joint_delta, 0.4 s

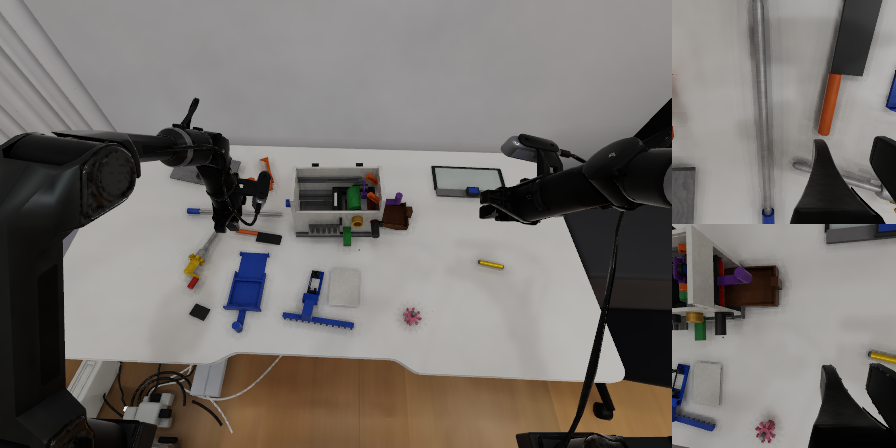R joints -4 98 -51 38 29 -37, 367 -271 203, 37 25 -89, 3 -97 -26, 24. L joints -8 137 -91 1 47 77, 429 238 61, 0 2 -100, -100 0 0, 33. Camera 22 -2 684, 54 2 -84, 3 -100 0

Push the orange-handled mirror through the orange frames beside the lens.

R500500500500500500499 L487512489529495525499
